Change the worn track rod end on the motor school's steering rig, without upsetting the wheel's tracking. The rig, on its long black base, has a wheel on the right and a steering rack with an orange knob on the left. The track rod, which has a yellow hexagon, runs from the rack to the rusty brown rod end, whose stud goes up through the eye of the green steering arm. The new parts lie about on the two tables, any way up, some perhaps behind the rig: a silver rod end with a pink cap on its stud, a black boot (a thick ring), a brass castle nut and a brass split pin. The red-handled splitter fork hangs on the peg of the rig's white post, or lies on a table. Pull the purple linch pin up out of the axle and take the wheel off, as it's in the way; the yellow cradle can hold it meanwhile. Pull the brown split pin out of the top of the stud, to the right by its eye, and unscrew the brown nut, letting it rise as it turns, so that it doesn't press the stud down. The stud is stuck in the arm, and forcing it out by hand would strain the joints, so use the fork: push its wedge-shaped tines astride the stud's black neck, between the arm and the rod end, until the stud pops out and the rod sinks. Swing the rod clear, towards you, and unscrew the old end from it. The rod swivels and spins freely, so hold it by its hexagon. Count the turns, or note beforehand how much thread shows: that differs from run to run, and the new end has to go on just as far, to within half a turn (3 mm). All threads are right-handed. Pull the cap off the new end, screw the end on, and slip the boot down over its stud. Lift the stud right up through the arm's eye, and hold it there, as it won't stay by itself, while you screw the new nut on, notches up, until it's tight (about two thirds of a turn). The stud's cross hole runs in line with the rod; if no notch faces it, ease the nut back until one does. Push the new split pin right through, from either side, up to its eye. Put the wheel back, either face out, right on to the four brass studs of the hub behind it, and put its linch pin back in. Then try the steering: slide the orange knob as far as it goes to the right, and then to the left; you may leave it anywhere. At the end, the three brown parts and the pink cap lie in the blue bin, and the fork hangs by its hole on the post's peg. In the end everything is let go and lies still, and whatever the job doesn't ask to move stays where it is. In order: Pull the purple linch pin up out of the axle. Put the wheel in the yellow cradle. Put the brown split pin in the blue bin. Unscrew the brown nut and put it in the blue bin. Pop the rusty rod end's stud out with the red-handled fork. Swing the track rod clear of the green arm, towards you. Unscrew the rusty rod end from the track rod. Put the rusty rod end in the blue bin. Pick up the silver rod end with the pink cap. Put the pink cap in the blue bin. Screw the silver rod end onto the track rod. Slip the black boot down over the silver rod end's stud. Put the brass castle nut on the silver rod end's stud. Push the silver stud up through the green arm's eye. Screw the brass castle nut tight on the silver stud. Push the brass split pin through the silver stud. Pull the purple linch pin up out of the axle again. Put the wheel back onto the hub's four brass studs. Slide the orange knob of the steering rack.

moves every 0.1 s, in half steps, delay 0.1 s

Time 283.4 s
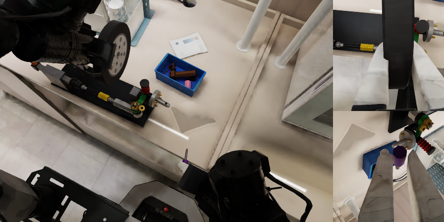C568 R508626269460575552418445517012 L473597320519584551593501464022

R457572560508484485490 L606522435498514501490
R465562560503494492490 L602536439498512501490
R473542548503496496490 L597548444498512501490
R486512525 L586568458500510500490
R495496512 L576584468498508501490
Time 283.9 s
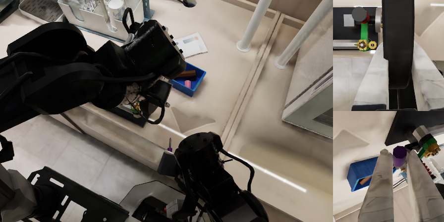C568 R501640280462578550413451510012 L498608306524584548590500456022

R499490503 L554602486
R499490503 L538612499498504501490
R498492501 L520616512
R498492501 L508618521
R500492500 L497592524
